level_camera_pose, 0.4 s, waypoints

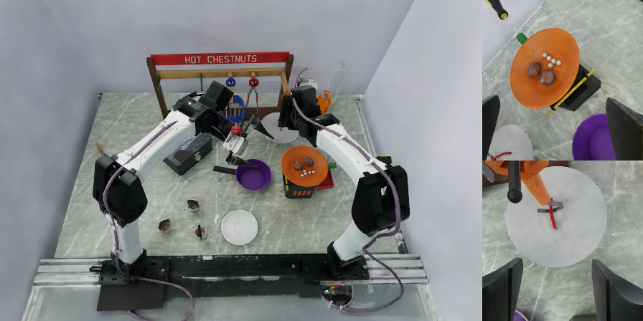R 194 757 626, 1 60 80, 100 6 -6, 54. L 76 676 443, 88 31 -37, -48 52 -71, 88. Camera 953, 3 85 52, 100 -3 0
R548689407501560580600506494054 L519669361588531463452552429088

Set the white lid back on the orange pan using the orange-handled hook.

R546686413496547588600502503055 L519670361587532463451551429088
